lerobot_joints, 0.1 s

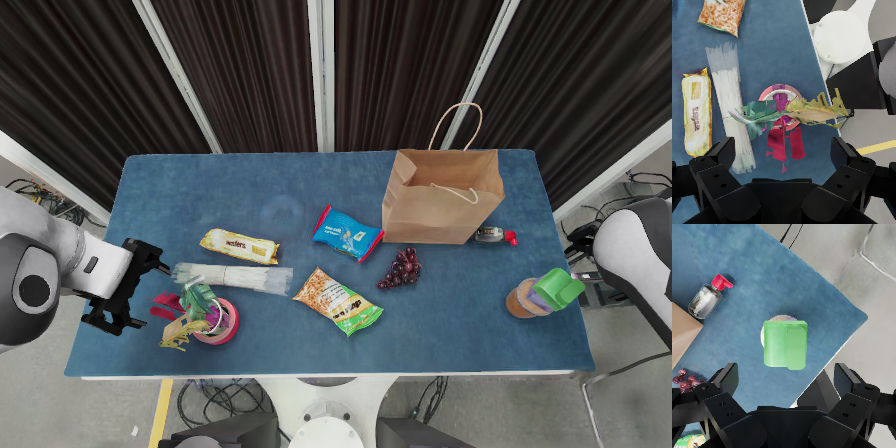R joints -3 -20 -25 -144 -11 125 -15, 372 -459 260, 0 0 -100, -77 -64 0, 85. L joints 9 -36 7 -159 -7 117 77, 306 299 251, -5 -20 -98, -97 24 0, 85. Camera 179 -33 869, 41 3 -91, 4 -100 -1
{"right_j1.pos": -3.2, "right_j2.pos": -20.1, "right_j3.pos": -25.2, "right_j4.pos": -144.0, "right_j5.pos": -10.6, "right_j6.pos": 125.3, "right_j7.pos": -15.3, "right_grip.pos": 100, "left_j1.pos": 8.5, "left_j2.pos": -36.4, "left_j3.pos": 7.1, "left_j4.pos": -159.3, "left_j5.pos": -7.3, "left_j6.pos": 117.0, "left_j7.pos": 76.6, "left_grip.pos": 100}

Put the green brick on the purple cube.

{"right_j1.pos": -3.1, "right_j2.pos": -19.7, "right_j3.pos": -25.3, "right_j4.pos": -143.9, "right_j5.pos": -10.5, "right_j6.pos": 125.7, "right_j7.pos": -15.4, "right_grip.pos": 100, "left_j1.pos": 8.5, "left_j2.pos": -36.4, "left_j3.pos": 7.1, "left_j4.pos": -159.3, "left_j5.pos": -7.3, "left_j6.pos": 117.0, "left_j7.pos": 76.6, "left_grip.pos": 100}
